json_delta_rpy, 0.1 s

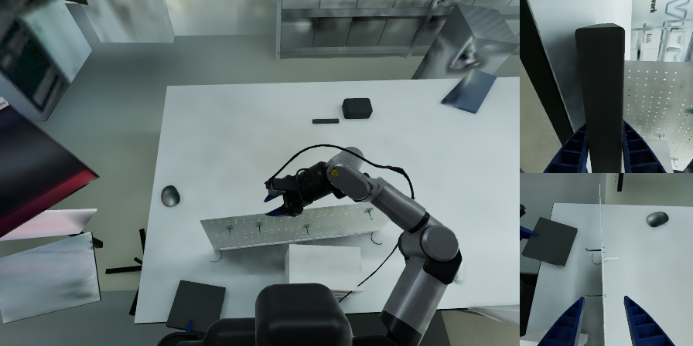R 409 -2 421, -5 67 -74, 100 7 -1, 40. L 97 285 47, 96 -20 -19, 19 -3 98, 28. Camera 55 44 1303, 47 -2 -88, -3 -100 1

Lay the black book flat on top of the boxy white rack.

{"right": {"grip": 0.40}, "left": {"position": {"x": 5.5, "y": -0.3, "z": 18.7}, "rotation": {"roll": -0.5, "pitch": -1.9, "yaw": -1.6}, "grip": 0.00}}
